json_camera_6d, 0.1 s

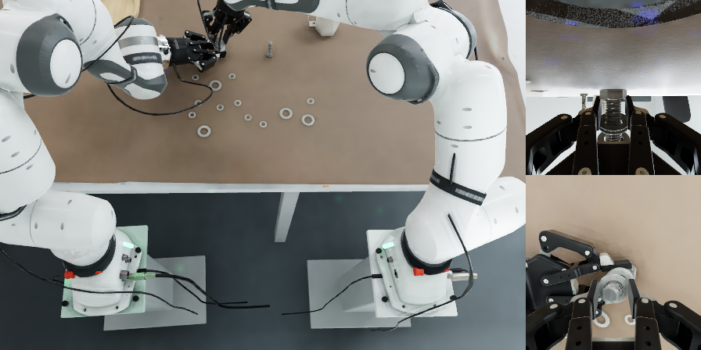R -121 -378 1144, -34 46 82, 88 -16 46, 35. L -124 -360 1183, 82 -20 54, -42 -85 32, 31. Camera 985, 2 -37 -93
{"right": {"position": [-0.121, -0.378, 1.144], "rotation": [-0.337, -0.874, 0.350, 0.877, -0.155, 0.455], "gripper": 0.035}, "left": {"position": [-0.124, -0.360, 1.183], "rotation": [-0.395, 0.491, 0.776, -0.419, -0.848, 0.324], "gripper": 0.031}}

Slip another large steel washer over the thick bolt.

{"right": {"position": [-0.121, -0.378, 1.144], "rotation": [-0.337, -0.874, 0.349, 0.877, -0.157, 0.455], "gripper": 0.048}, "left": {"position": [-0.124, -0.355, 1.189], "rotation": [-0.399, 0.496, 0.771, -0.414, -0.848, 0.332], "gripper": 0.000}}
